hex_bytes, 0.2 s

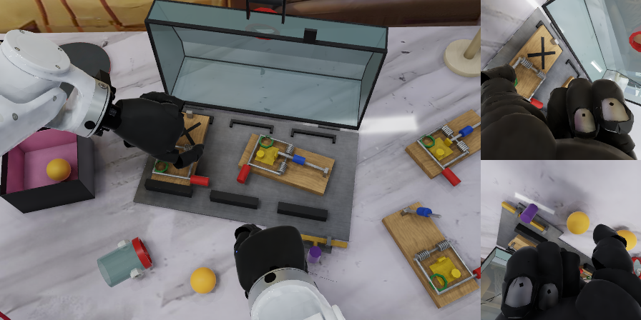R 18 629 165, -1 100 0, -20 0 -98, 55, tips -69 -99 192, -58 -167 207, -50 -116 104, -25 -109 113, -14 -107 107. L -135 603 382, 8 90 43, 98 0 -19, 72, tips -45 94 214, -30 180 219, -23 116 122, -2 109 119, 11 106 111. Camera 698, -3 88 48, 100 4 0

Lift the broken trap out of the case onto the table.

80080080080080080061A8008008008008008008008008008008008008008008007E480E8EF7F380181435F800800800800800800800800800800800800800800800
